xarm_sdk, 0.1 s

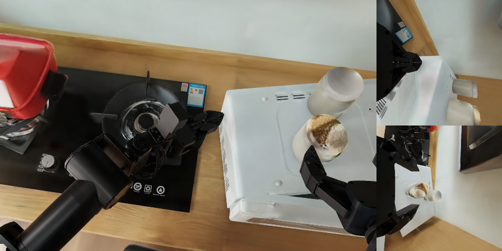R 371 -221 385, 79 14 -60, 16 -99 -1, 103. L 485 -11 142, 67 -62 -40, -68 -73 0, 0. Camera 158 -10 890, 36 8 -93, 23 -97 0
right.set_servo_cartesian([371.2, -220.9, 385.4, -179.3, -53.4, 8.9])
right.set_gripper_position(850)
left.set_servo_cartesian([484.7, -11.3, 141.6, 179.9, -66.2, -43.0])
left.set_gripper_position(0)

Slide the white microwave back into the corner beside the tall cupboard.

left.set_servo_cartesian([484.0, -12.1, 142.4, 179.6, -66.3, -42.7])
